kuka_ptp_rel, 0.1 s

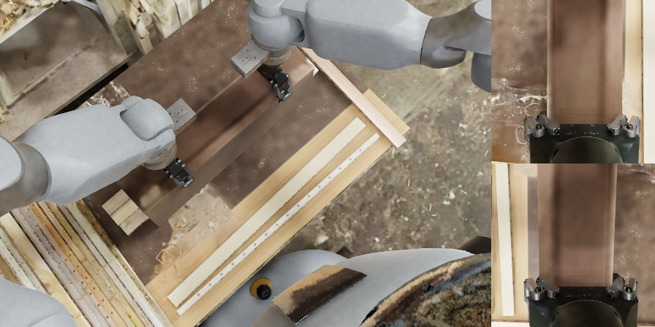R joints -20 54 -43 73 -21 -23 -68, 477 -220 161, 2 4 -100, 98 18 3, 83. L joints -19 -81 113 -79 -87 33 6, 431 37 165, 4 -7 -100, -98 -18 -3, 85. Camera 113 60 1246, 22 -14 -97, -54 -84 0

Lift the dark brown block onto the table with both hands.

R: PTP_REL {A1 -0.64, A2 -0.85, A3 -0.03, A4 1.54, A5 -0.02, A6 -0.73, A7 0.23}
R: GRIP(41.9)
L: PTP_REL {A1 0.00, A2 0.28, A3 -0.15, A4 -1.26, A5 -0.44, A6 0.14, A7 -1.27}
L: GRIP(44.1)
